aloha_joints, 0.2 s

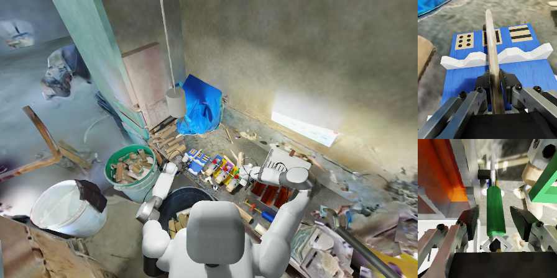R joints 50 56 -115 95 -12 -14 -49, 589 -299 152, 47 -30 -83, 54 84 1, 49. L joints 19 -66 5 -50 -20 25 26, 761 199 57, 66 -36 -66, -52 -85 -6, 15. Camera -110 18 1335, 67 2 -74, 4 -100 1
[0.333, -1.150, 0.091, -0.870, -0.358, 0.444, 0.456, 0.15, 0.876, 0.981, -2.015, 1.660, -0.218, -0.245, -0.857, 0.49]

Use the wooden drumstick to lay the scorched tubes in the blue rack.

[0.485, -1.018, 0.037, -1.148, -0.411, 0.505, 0.453, 0.00, 0.920, 0.974, -2.011, 1.728, -0.209, -0.270, -0.890, 0.56]
